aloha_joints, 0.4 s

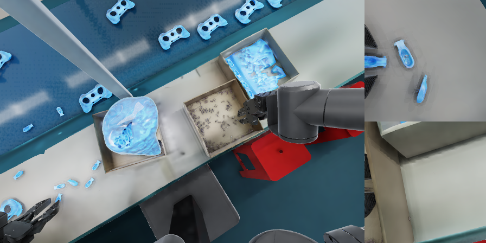R joints 150 -76 -101 -127 160 -32 -27, 171 -474 32, 0 0 -100, -96 28 0, 16. L joints 63 64 31 -131 38 43 -17, 251 363 34, 33 -27 -91, -63 -77 0, 35. Camera 188 -196 701, 15 -7 -99, -49 -87 -1
[1.093, 1.117, 0.534, -2.283, 0.658, 0.753, -0.301, 0.32, 2.620, -1.335, -1.764, -2.223, 2.795, -0.566, -0.468, 0.15]

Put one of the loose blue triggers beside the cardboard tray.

[1.076, 1.128, 0.500, -2.264, 0.659, 0.734, -0.290, 0.32, 2.622, -1.356, -1.759, -2.202, 2.790, -0.565, -0.462, 0.14]
